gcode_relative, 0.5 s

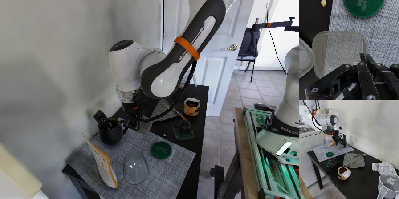R 543 188 100, 0 -10 -99, 1 99 -10, 2. Camera 309 569 530, 34 -76 -55, -92 -39 -3

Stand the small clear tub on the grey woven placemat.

G91 G1 X0.0 Y12.8 Z-38.8 A0.0 B0.0 C0.0 S0.0
